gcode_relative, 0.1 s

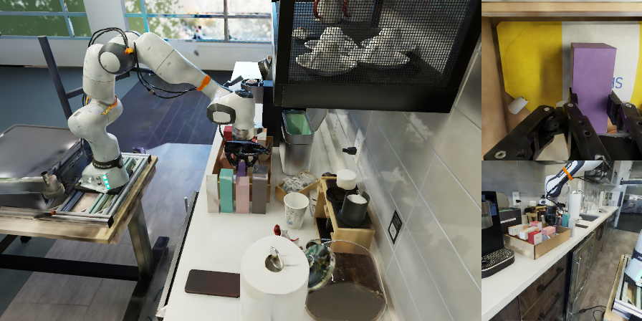R 604 -30 88, -2 0 -100, -100 0 2, 33. Camera 729 -1108 862, -10 83 -55, 99 12 0

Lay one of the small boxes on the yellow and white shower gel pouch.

G91 G1 X0.0 Y0.0 Z-2.7 A0.0 B0.0 C0.0 S0.0
